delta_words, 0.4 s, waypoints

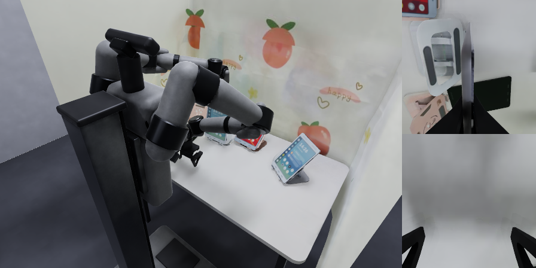R -62 726 841, 3 100 5, -80 0 60, 89. L 90 551 1025, -8 99 -10, -61 -13 -79, 7. Camera 751, 0 57 83, 100 0 0

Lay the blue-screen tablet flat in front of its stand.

R right 0 tipaway 0 L left 73 down 27 near 81 tipnear 14 tipleft 11 close 7
